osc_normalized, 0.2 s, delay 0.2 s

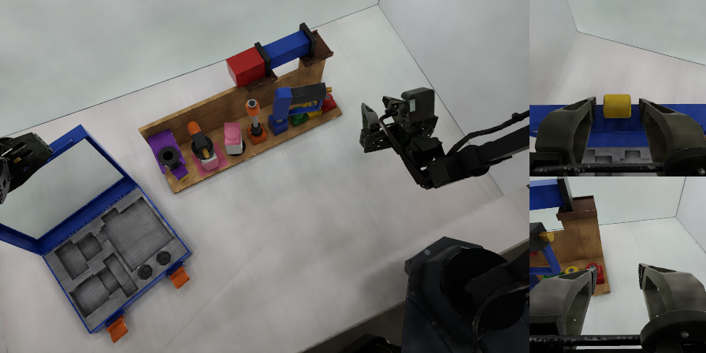R 377 -385 141, 91 -23 -35, -26 -97 -3, 43. L 564 270 245, 67 12 -74, 17 -99 -1, 48. Camera 153 15 763, 31 -17 -94, -51 -86 -1

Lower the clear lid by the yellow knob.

[0.000, 0.000, 0.000, 0.000, 0.000, 0.000, -0.27, 0.000, 0.000, 0.000, -0.009, -0.010, -0.002, 0.84]
